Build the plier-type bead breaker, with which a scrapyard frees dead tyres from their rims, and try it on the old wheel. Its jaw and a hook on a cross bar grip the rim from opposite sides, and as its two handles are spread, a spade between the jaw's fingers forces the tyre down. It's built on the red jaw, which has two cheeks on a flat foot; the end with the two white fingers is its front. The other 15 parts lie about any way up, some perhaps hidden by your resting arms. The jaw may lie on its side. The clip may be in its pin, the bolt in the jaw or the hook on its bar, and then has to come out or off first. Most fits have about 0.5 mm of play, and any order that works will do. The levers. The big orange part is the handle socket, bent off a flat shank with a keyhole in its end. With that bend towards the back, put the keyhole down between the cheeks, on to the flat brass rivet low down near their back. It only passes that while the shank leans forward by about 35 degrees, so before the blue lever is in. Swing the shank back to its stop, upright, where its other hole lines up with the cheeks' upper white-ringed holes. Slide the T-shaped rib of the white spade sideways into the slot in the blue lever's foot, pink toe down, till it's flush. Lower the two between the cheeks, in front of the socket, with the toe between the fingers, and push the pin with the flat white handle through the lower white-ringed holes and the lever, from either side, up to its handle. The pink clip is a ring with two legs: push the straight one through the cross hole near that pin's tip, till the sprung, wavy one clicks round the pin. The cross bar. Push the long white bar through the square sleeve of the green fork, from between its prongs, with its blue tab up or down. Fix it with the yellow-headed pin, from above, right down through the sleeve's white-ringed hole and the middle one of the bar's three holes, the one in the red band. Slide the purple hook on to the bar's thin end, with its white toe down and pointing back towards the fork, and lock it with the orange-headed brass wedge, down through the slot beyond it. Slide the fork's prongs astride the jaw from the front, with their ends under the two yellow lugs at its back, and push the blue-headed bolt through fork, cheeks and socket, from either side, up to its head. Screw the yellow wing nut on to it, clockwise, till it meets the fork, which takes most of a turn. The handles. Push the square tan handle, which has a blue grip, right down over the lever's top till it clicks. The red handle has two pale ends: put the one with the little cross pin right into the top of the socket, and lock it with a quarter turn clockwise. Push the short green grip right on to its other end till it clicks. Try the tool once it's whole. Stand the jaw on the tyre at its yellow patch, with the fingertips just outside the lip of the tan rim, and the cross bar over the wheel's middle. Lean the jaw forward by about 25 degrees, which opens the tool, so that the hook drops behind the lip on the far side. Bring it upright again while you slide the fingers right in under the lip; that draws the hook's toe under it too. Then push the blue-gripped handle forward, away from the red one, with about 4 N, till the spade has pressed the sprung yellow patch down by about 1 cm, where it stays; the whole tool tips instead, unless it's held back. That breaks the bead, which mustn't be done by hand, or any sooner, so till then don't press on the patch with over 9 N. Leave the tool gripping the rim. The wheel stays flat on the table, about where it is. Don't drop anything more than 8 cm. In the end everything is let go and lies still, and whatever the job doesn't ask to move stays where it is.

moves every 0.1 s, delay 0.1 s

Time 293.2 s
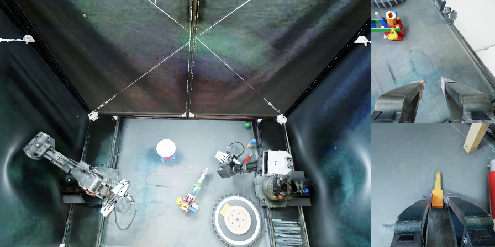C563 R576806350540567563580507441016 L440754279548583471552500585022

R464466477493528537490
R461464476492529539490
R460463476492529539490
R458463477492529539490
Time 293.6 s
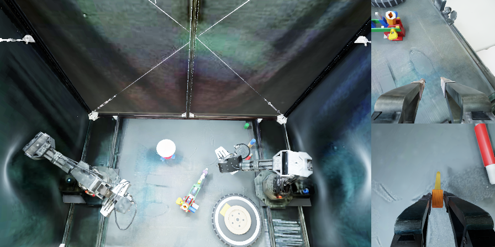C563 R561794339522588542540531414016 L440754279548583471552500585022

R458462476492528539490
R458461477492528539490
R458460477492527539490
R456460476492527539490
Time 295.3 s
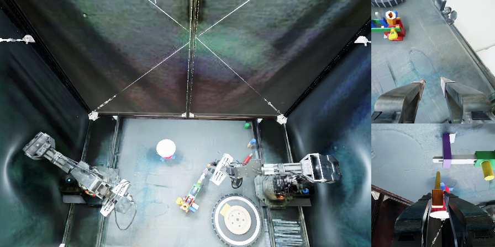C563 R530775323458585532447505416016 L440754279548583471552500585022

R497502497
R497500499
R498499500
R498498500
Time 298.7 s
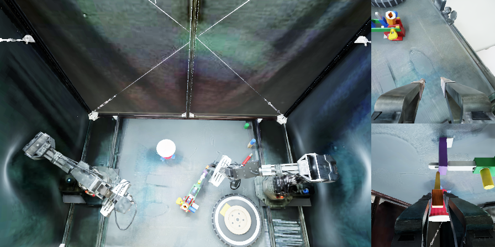C563 R529779322456584531448504415015 L440754279548583471552500585022

R502503500
R502504500
R502504500
R502504500
R502503500
R502503500
R502503500
R502500500
R502497500499501499490
R502497501
R503498502
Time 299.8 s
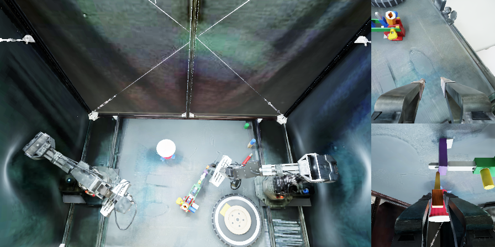C563 R531779322457585530447503415015 L440754279548583471552500585022

R500498502
R500499503
R498497502
R498497503
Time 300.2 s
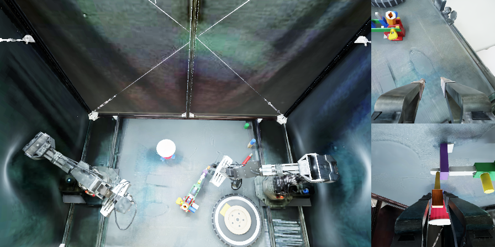C563 R531780322458586530447503416015 L440754279548583471552500585022

R497496503
R498496503
R498496503
R497496502
R497496502
R498497501
R498497501
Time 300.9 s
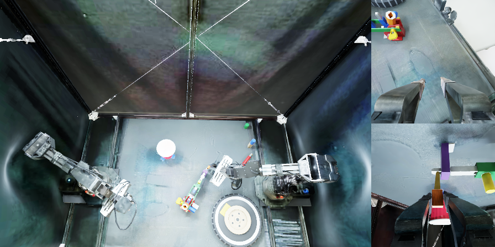C563 R531780323458585530447504416015 L440754279548583471552500585022

R498496500
R498497500
R498497500
R498498500
R499499499
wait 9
R498500500
R497501499
R496501499
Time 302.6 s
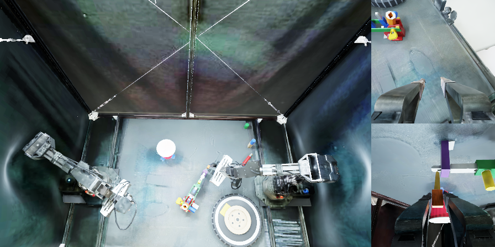C563 R531779323457585531447503416015 L440754279548583471552500585022

R496503499
R497503499
R499503499
R499503499
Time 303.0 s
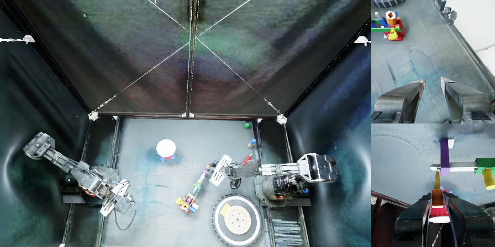C563 R530779323457585531447504416015 L440754279548583471552500585022

R499503499
R499502499
hold
hold
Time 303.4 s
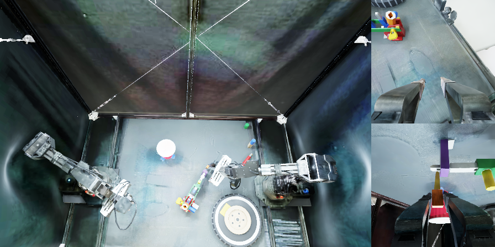C563 R530780323457585531446504416015 L440754279548583471552500585022

hold
R500502499
R500502499
R500504498
R500504498
R500504498
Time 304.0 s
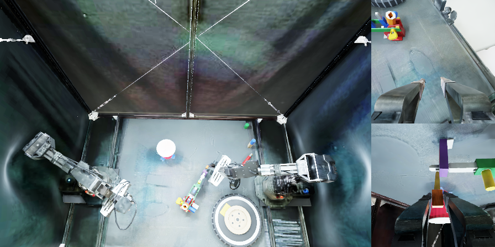C563 R529780323457585531446503416015 L440754279548583471552500585022

R501505498
R502508499
R502510499
R504513499
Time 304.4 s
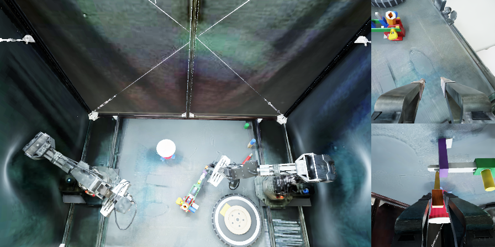C563 R528781323456584531446503416015 L440754279548583471552500585022

R505514499
R506515499
R507517498
R500500500500500500490
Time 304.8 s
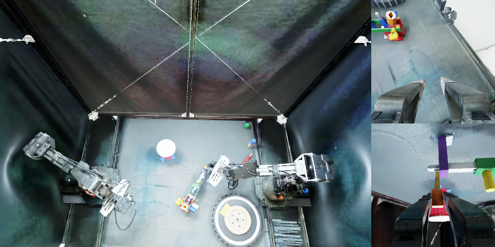C563 R527782323455583531446503416015 L440754279548583471552500585022

R500500500
R499496500
R500497500
R500497500
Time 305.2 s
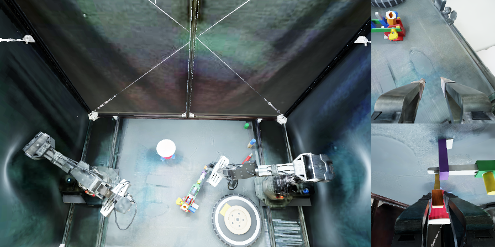C563 R527782323455584531446503416015 L440754279548583471552500585022

R500493500
R500489501
R502488500
R503490499
R505493498
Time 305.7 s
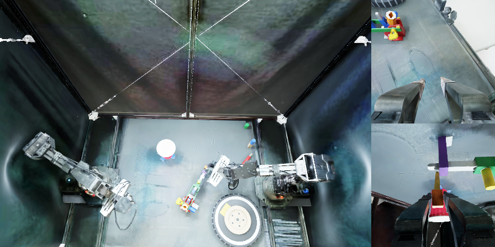C563 R528779323455584531446503416015 L440754279548583471552500585022

R506496498
R505500498
R505503498
R505505498
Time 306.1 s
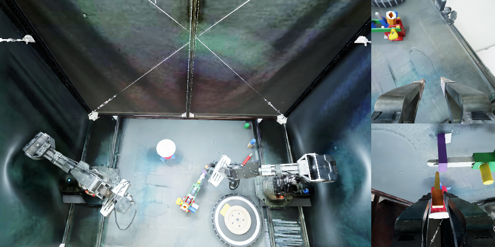C563 R528778322454583531447502416015 L440754279548583471552500585022

R505504499
R505504499
R506505500
R506505500
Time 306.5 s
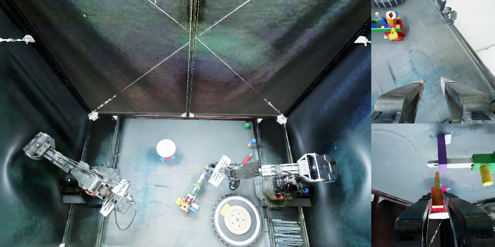C563 R529779322454583531447503415015 L440754279548583471552500585022

R503502500
R502501500
hold
hold
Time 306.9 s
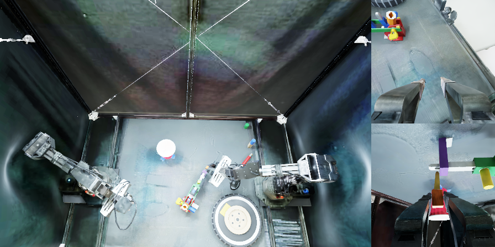C563 R529779322455584531447503415015 L440754279548583471552500585022

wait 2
R501502500
R500502500
R500503499
R500503500
R500504500
R500504500
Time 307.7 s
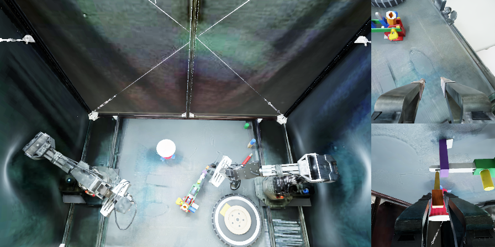C563 R530780322455583531447503416015 L440754279548583471552500585022

R499505500
R499505500
R500505500
R501506500
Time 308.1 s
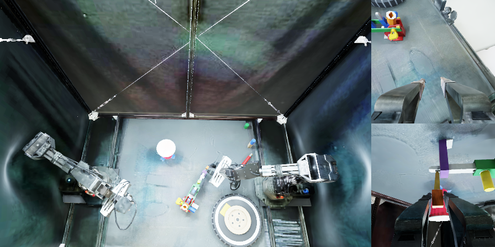C563 R530780322454583531446502416015 L440754279548583471552500585022

R500505500
R500505500
R500504500
R500503500
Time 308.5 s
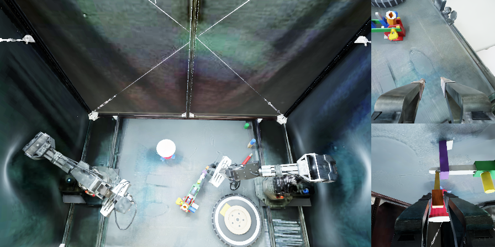C563 R530781322454583531447503415015 L440754279548583471552500585022

R500503500
R500503499
R500502500
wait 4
R500502500
R499504500
R499507499
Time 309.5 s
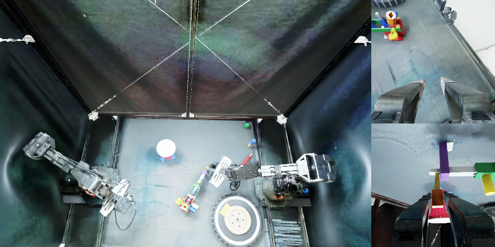C563 R529782322455583531447503415015 L440754279548583471552500585022

R500508499
R500506500
R500506500
R500507500
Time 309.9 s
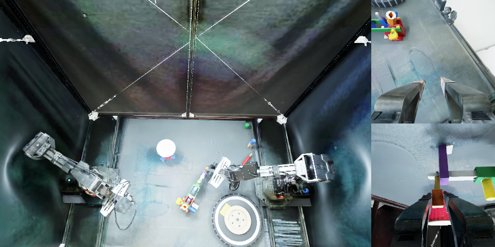C563 R529785322455583531447503416015 L440754279548583471552500585022

R500506500
R500507500
R500507500
R500507500
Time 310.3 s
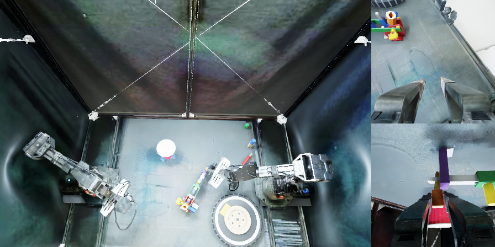C563 R529787322455583531446503416015 L440754279548583471552500585022

R500507500
R501509500
R502510499
R500500500
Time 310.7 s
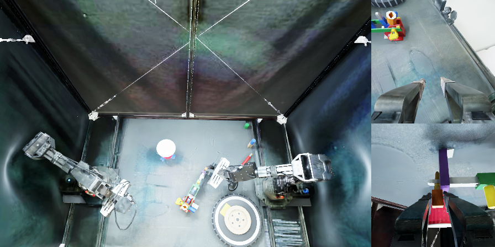C563 R528787322453582532447502415015 L440754279548583471552500585022

R500500500500500500490
hold
hold
R501502499
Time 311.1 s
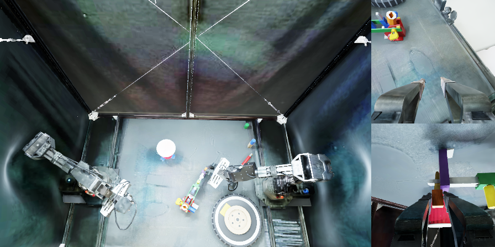C563 R528787322453582532447502415015 L440754279548583471552500585022

R501502500500500500518
R501502500500500500517
R501501500500500500514
hold
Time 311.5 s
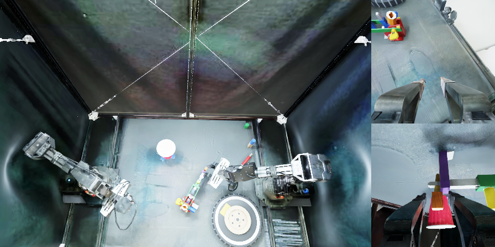C563 R529788322454583532447502415031 L440754279548583471552500585022

hold
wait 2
R504489497
R510480493
R507473493503496501500
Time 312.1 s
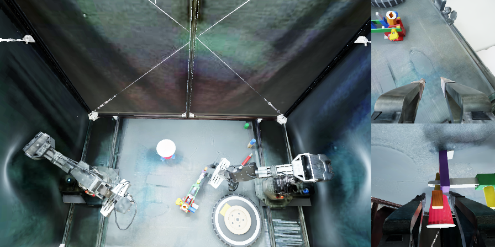C563 R530785321453582532447502416032 L440754279548583471552500585022

R503472495507492502500
R489471500515482504500
R478471503522472506500
R472472502527466506500
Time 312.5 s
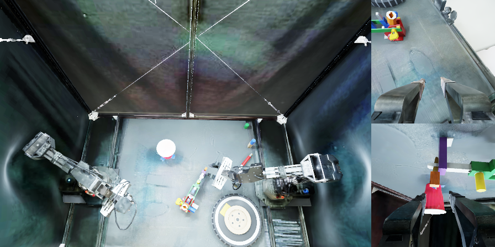C563 R527775319441573533470518406032 L440754279548583471552500585022

R470472498529464506500
R474475495531464504500
R477477491531464503500
R481481486531464502500
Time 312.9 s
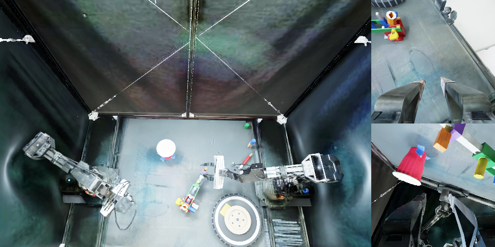C563 R520769315425561527506546412032 L440754279548583471552500585022

R484484484531464502500
R490490486532466500500
R495493490534468498500
R499499481533465498500
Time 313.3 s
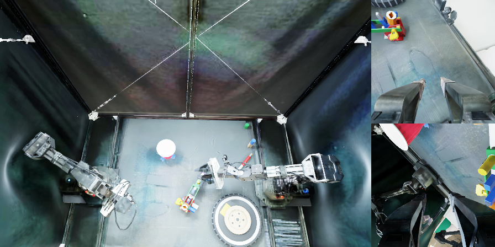C563 R518768309416553511541576450032 L440754279548583471552500585022

R502501470529460498500
R507507469528460496500
R512510474529462496500
R518515481530463496500
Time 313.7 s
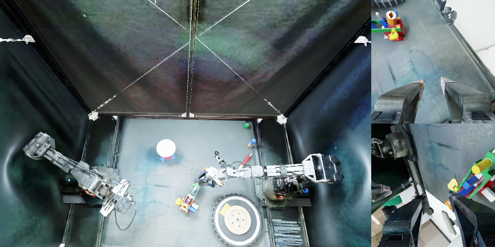C563 R521771300418556490557582497032 L440754279548583471552500585022

R521519484530463495500
R526521490528463494500
R530524492528463492500
R535526499528464491500
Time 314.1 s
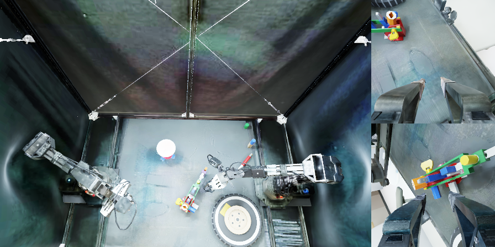C563 R532780296434570474549567556032 L440754279548583471552500585022

R538527503528463490500
R541527511527463489500
R543526515526464488500
R547524523525464486500
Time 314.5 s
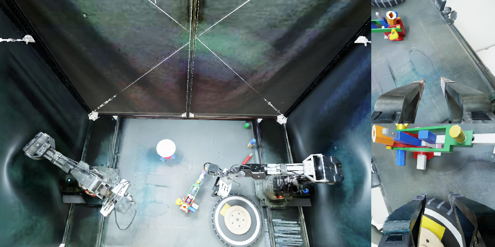C563 R545788299455585473524541588032 L440754279548583471552500585022

R549522527524464484500
R551518535523465482500
R551515539523465481500
R552509545523466479500
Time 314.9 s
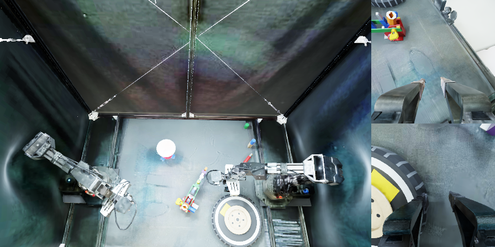C563 R563795312489599489479509597032 L440754279548583471552500585022

R552504550522467477500
R552496554521469475500
R551490557521471473500
R546486555520474473500
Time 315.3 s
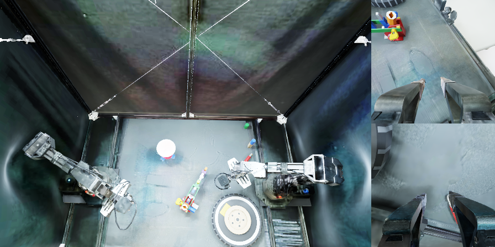C563 R579792330519597517443497582032 L440754279548583471552500585022

R542486553518476473500
R529501538513484480500
R520517525508491486500
R510520513504496493500
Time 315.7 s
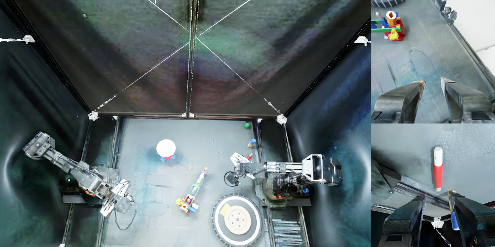C563 R587793341534587536427500569032 L440754279548583471552500585022

R505516506501499497500
R503509503
R503504501
R503502501
